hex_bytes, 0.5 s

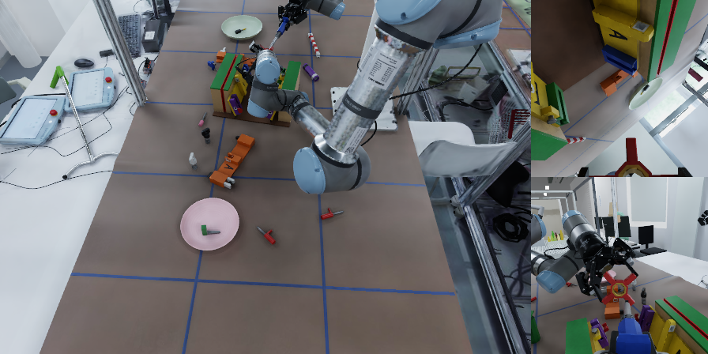R 74 743 1293, -47 28 -84, -85 9 51, 26. L -1 772 1136, -2 42 90, -76 -59 26, 83. Camera 1026, 0 82 58, 100 0 0

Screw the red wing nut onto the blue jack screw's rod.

81B7D783382686775EFFF8008008008008008007FE
